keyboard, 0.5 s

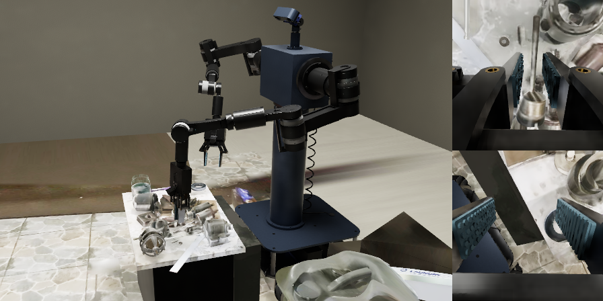R -61 762 1903, -8 93 -37, -98 -1 20, 59. L -175 810 1492, -7 100 -5, -54 1 84, 20. Camera 894, 0 34 94, 100 0 0

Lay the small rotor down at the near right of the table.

R> r5 z2 L> a1 r6 x20
